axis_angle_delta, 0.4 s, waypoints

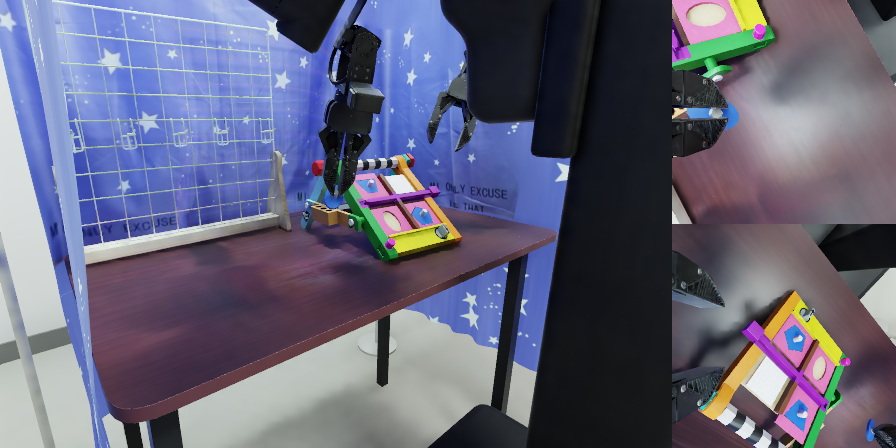R 263 -198 216, 0 42 -91, 71 64 30, 60. L 222 165 154, 22 3 -97, 46 88 13, 11. Camera -332 594 281, 76 -59 -27, -61 -79 -1

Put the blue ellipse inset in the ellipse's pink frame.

right position: 0.1 0.0 0.1; rotation: -0.35 -0.59 0.72 0.2
left position: -2.3 -11.2 -0.3; rotation: -0.48 0.13 0.87 30.3; gripper: 0.0
